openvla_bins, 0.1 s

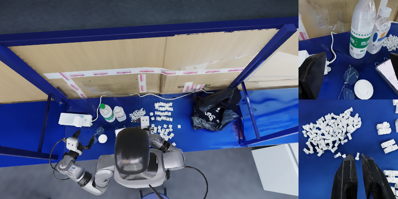R -30 144 1018, -8 -39 92, 100 -7 6, 10. L -331 182 844, 30 -72 63, 95 26 -16, 80. Camera 1026, 0 -40 -91

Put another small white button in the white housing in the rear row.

126 128 128 128 128 129 31 128 128 128 128 128 128 255
